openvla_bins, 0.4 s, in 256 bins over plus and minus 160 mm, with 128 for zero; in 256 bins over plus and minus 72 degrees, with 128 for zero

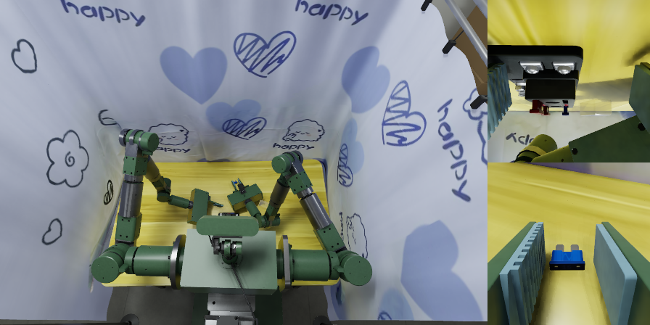R -38 102 1372, -39 -54 74, 91 -37 21, 28. L -115 240 1286, 80 32 50, 3 -86 51, 66. Camera 1252, -1 -50 -86

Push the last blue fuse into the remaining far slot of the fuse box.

128 128 128 128 127 128 24 128 128 128 128 128 128 197
